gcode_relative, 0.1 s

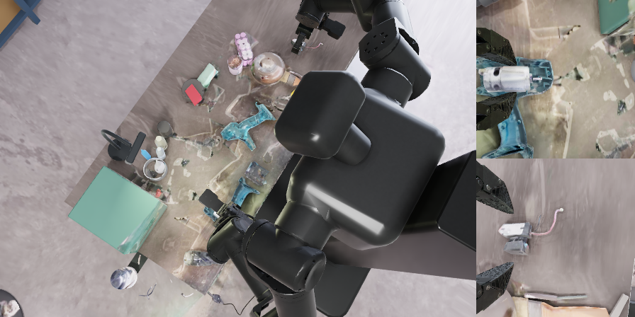R 306 -547 36, 6 1 -100, -11 99 0, 78. L 195 180 42, 26 -3 -96, -10 -100 0, 43. Camera 81 267 1487, 12 -19 -97, -84 -54 0

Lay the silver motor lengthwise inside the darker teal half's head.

T1 G91 G1 X1.0 Y-0.8 Z-2.6 A0.0 B0.0 C0.0 S78.3
T2 G91 G1 X0.2 Y-0.2 Z0.3 A0.0 B0.0 C0.0 S27.1
